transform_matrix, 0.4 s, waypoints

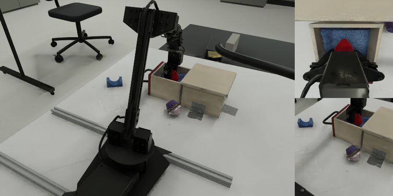R 372 66 79, 3 1 -100, -100 -2 -3, 35. Camera -289 -205 497, 70 39 -60, 49 -87 1
matrix: 0.017 -0.999 0.030 0.372 -1.000 -0.017 0.009 0.066 -0.009 -0.030 -0.999 0.079; gripper: 0.035

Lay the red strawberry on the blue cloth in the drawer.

matrix: 0.024 -1.000 0.013 0.368 -1.000 -0.024 0.004 0.065 -0.004 -0.013 -1.000 0.070; gripper: 0.051
